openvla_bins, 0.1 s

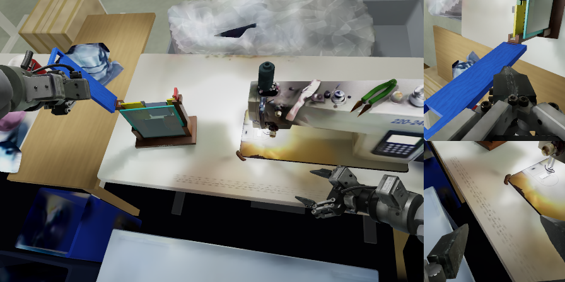R 235 111 716, -54 -9 84, 57 -77 29, 78. L -308 -116 697, 14 -15 98, 9 99 14, 1. Camera 870, -16 -44 -88

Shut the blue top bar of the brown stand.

128 128 128 128 128 128 226 122 127 128 131 129 126 0
